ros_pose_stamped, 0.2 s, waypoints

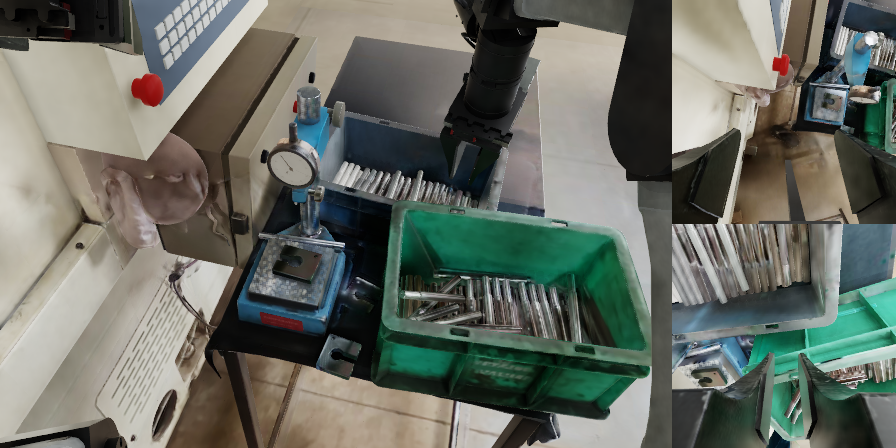R 450 -105 178, 20 -6 -98, -41 -91 -3, 21. L 275 257 427, 82 -1 -58, 1 -100 2, 87. Camera -78 37 617, 68 3 -73, 8 -100 3
right_pose: {position: {x: 0.4500, y: -0.1051, z: 0.1784}, orientation: {x: 0.972, y: -0.209, z: 0.106, w: 0.008}}
right_gripper: {position: 0.0213}
left_pose: {position: {x: 0.2750, y: 0.2568, z: 0.4269}, orientation: {x: 0.888, y: 0.009, z: 0.460, w: 0.008}}
left_gripper: {position: 0.0870}

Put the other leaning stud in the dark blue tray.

right_pose: {position: {x: 0.3809, y: -0.0807, z: 0.2229}, orientation: {x: 0.953, y: -0.299, z: 0.036, w: -0.036}}
right_gripper: {position: 0.0158}
left_pose: {position: {x: 0.2751, y: 0.2567, z: 0.4272}, orientation: {x: 0.887, y: 0.009, z: 0.461, w: 0.008}}
